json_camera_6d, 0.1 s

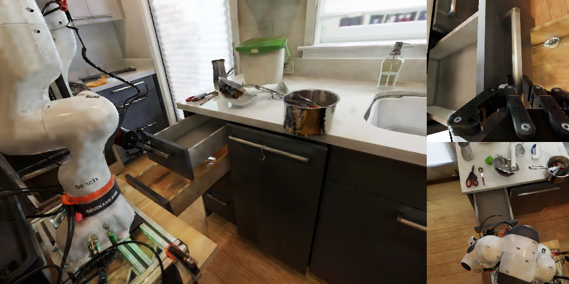R -267 29 901, 85 38 37, -37 92 -9, 15. Camera 366, -13 -86 -50
{"arm": {"position": [-0.267, 0.029, 0.901], "rotation": [0.374, 0.057, -0.926, -0.375, 0.922, -0.095], "gripper": 0.015}}

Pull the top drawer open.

{"arm": {"position": [-0.276, 0.037, 0.889], "rotation": [0.348, 0.034, -0.937, -0.389, 0.914, -0.112], "gripper": 0.000}}
